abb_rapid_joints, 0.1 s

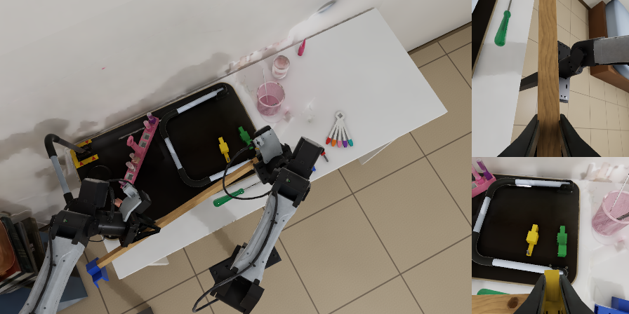R joints -55 72 69 -61 -39 -52, 243 -415 232, 71 8 -70, 11 -99 0, 12. L joints -39 99 87 -64 52 23, 192 -77 210, -39 -70 -60, -79 -9 61, 16. Camera 15 -224 1249, 23 -12 -97, -45 -89 0
T_ROB_R: MoveAbsJ [-55.1,71.9,69.2,-61.5,-39.0,-52.5], vmax, fine, tool0;
T_ROB_R: g_MoveTo 11.7;
T_ROB_L: MoveAbsJ [-39.0,99.2,86.7,-64.2,52.1,23.5], vmax, fine, tool0;
T_ROB_L: g_MoveTo 16.0;

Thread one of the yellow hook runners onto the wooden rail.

T_ROB_R: MoveAbsJ [-54.4,71.1,68.8,-61.6,-38.9,-52.1], vmax, fine, tool0;
T_ROB_R: g_MoveTo 0.0;
T_ROB_L: MoveAbsJ [-39.0,99.0,86.4,-64.1,52.0,23.5], vmax, fine, tool0;
T_ROB_L: g_MoveTo 0.0;
